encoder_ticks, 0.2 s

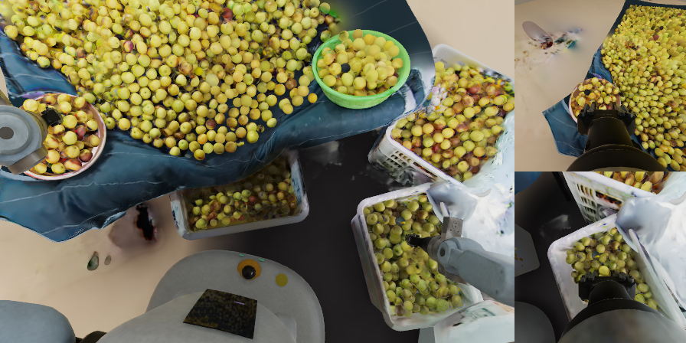R joints 15 33 -120 74 118 -4 2, 338 -495 229, 20 1 -98, 0 -100 -1, 31. L joints 10 8 34 -122 -139 3 -69, 371 526 594, 34 42 -84, 74 -67 -3, 40. Camera 175 -23 1357, 24 5 -97, 21 -98 0
2218,2422,682,2887,3386,2001,2067,31,2162,2136,2437,658,462,2084,1263,40

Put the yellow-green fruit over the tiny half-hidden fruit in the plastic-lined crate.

2186,2443,692,2852,3399,2010,2056,27,2162,2136,2437,658,462,2084,1263,41
